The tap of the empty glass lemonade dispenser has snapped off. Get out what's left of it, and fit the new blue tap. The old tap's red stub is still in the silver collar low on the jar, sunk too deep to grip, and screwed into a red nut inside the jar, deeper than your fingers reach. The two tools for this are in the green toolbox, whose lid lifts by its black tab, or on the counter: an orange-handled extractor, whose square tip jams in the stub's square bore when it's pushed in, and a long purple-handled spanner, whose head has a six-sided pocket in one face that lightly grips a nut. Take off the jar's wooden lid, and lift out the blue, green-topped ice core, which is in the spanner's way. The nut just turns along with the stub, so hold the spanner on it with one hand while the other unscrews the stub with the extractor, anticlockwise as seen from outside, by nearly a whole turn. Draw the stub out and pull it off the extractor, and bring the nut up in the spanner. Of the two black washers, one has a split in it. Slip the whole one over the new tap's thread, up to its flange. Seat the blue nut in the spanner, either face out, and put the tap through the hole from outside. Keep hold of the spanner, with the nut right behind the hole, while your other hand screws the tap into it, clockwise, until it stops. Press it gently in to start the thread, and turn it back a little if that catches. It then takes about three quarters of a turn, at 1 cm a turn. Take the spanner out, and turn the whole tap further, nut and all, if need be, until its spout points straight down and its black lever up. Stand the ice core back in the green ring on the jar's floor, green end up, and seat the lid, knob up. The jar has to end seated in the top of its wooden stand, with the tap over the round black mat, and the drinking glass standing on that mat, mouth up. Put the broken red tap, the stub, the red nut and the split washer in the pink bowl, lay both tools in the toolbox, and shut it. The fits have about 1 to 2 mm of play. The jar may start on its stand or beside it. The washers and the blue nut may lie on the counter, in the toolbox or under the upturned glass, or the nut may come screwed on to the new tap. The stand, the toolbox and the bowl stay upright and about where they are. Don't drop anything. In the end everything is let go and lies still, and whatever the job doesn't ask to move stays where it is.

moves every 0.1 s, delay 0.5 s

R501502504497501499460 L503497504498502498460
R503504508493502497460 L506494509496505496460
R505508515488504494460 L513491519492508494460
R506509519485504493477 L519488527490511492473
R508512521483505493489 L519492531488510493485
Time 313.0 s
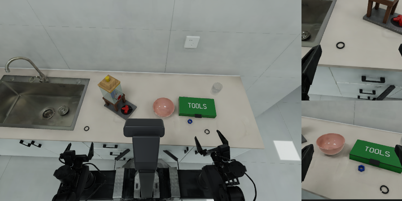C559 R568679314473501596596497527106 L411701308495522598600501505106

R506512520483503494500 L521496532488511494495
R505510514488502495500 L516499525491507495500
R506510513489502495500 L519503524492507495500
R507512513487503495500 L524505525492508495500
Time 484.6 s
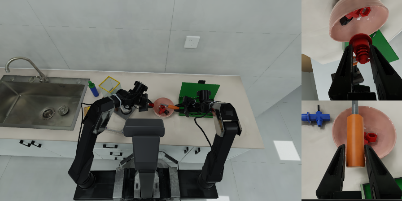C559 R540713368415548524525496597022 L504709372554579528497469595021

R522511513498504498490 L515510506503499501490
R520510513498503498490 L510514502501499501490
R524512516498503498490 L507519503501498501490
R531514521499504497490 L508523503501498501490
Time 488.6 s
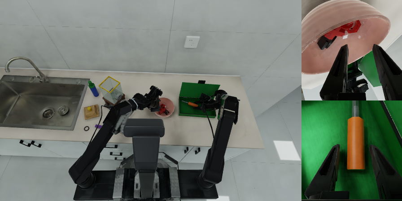C559 R579742389427561531540501592037 L517722381544580541494457590034

L491508483501516513500
L491505484501516512500
L491505484501516511500
L491506484501517511500
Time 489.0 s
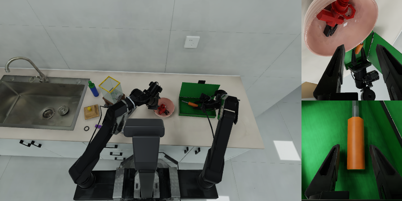C559 R579742389427561531540501592037 L514714377541583538515453587043

L490506483500517511500
L490506483500517511500
L490506484500517511500
L491506484499517511500
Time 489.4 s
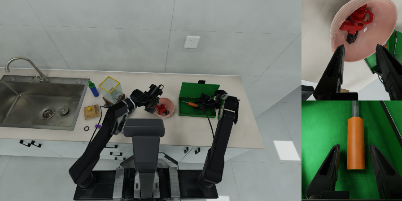C559 R579742389427561531540501592037 L510717371533589531546456577043

L491506484499517510500
L491506484499518509500
L491508484499518510500
L490507484498518510500
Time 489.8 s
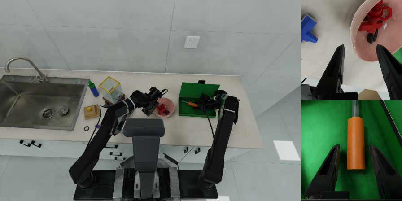C559 R579742389427561531540501592037 L507720366527593526566463565043

L491506484498518509500
L491507484498518509500
L490506484498518509500
L494503489498511506500
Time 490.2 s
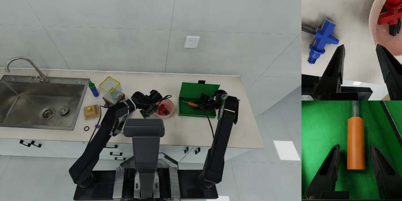C559 R579742389427561531540501592037 L503722360520596520585473546043

L495502491498509505500
L495503491498511505500
L495504491498511505500
L496503494499507503500
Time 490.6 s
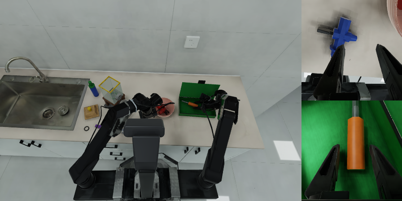C559 R579742389427561531540501592037 L500725355512598514596485523043

L496503494499506503500
L496503493498507504500
L496502492498508504500
L496502492498509504500
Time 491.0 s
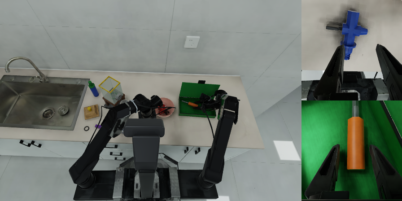C559 R579742389427561531540501592037 L498726351507599511600493507043

L497502494499507503500
L498501496499504502500
L499501498
hold
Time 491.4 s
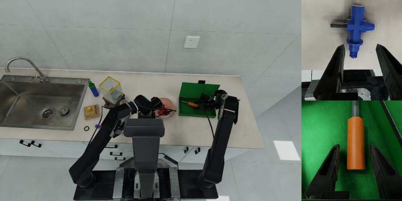C559 R579742389427561531540501592037 L496727349503600508600497499043

hold
L499501498
hold
hold
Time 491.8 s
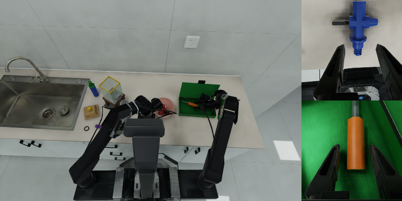C559 R579742389427561531540501592037 L495728348501600507600499492043

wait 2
L500507501
L500516501
L500521501
L499521500
L498519500
L498515500
L499512500
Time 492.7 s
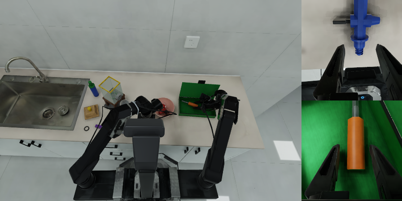C559 R579742389427561531540501592037 L495729347500600507600500491043

L499510501
L499510501
L498509502
L498509502
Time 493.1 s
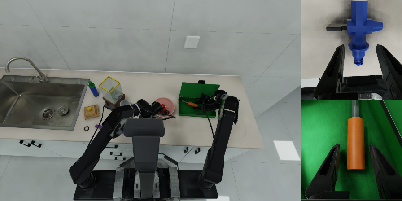C559 R579742389427561531540501592037 L496736347501600507599500490043

L498509502
L499507501
L499505501
L499502501
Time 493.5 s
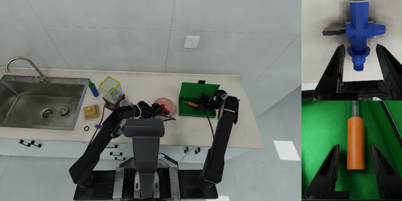C559 R579742389427561531540501592037 L496740347501600507599500489043

L499501502
L499501502
L499501502
L499501501
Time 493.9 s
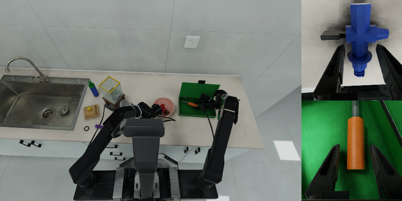C559 R579742389427561531540501592037 L496742347500600507599500490043

hold
hold
hold
L500502502500500499500
L500503504499499498500
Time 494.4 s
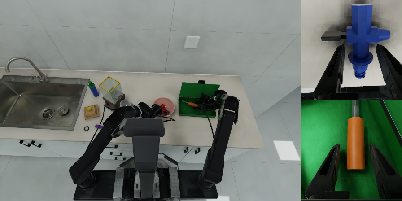C559 R579742389427561531540501592037 L496743347500600507599501490043

L500502503
hold
L500500499500500500460
L500499499500500500460
L501499499500500500470
L501499499500500500481
L500499499500500500481
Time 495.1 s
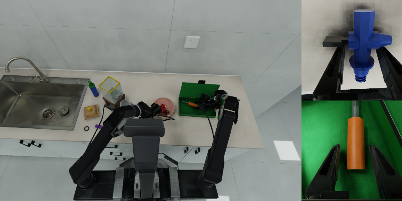C559 R579742389427561531540501592037 L495744348501600506600499491043

L500499500500500500481
L500488499
L501476497501501501490
L501461499
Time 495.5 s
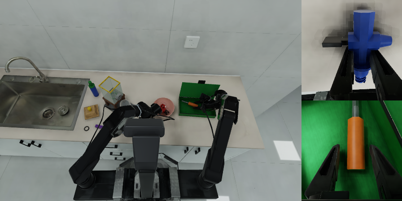C559 R579742389427561531540501592037 L495744348501600506600499491020

L503452502501500498490
L503467503
L502486503
L500498499
L499500498
hold
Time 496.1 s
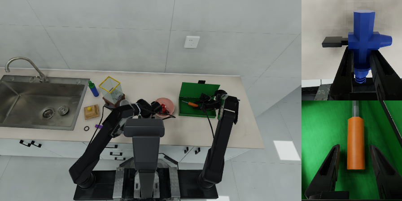C559 R579742389427561531540501592037 L495732348500600505600501490020

hold
hold
hold
R502489500 L500499500500503499490
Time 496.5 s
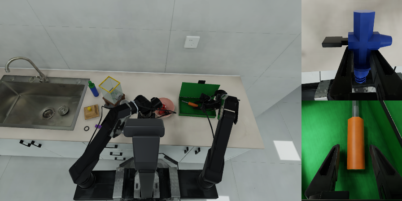C559 R579742389427561531540501592037 L495728349502600507600498491020

R505478500 L500498500501506498490
R504467498503498500500 L500496501503510497490
R502460497506496499500 L501492502504513495490
R502468496504497499500 L500493501503510496490
R490477491506494499500 L500493501504511496490
R479483485509489499500 L500492501505514496490
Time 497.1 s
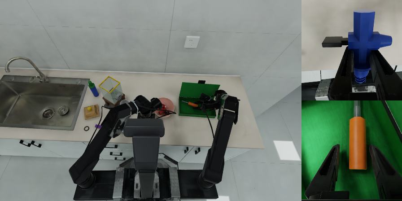C559 R578741388427561530540503592037 L495729348502600506599499489020

R480490486506491500500 L500493501504510496490
R476489486507490500500 L500492501505511496490
R473489483510487500500 L501492501506515496490
R479490487507490500500 L500494500504510497490
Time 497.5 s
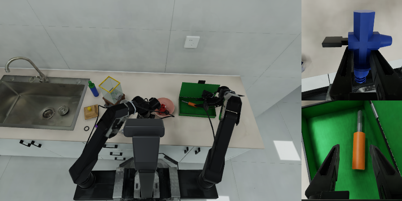C559 R578728387426560530534495594037 L496727348509599509595494470020

R478490487507490501500 L500493501505510496490
R474489484510488501500 L501493501506514496490
R479492486507491500500 L500493501505509497490
R478490486508491500500 L500492501506510497490
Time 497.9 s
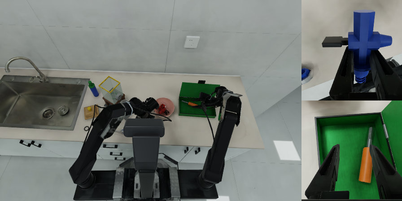C559 R570725382423558525522487597037 L496725347515598512589492455020

R474489484510488501500 L500492501507514496490
R479491486507490501500 L500493501505509497490
R479491486507490501500 L500493501506509497490
R475490484510488502500 L501493502508514497490
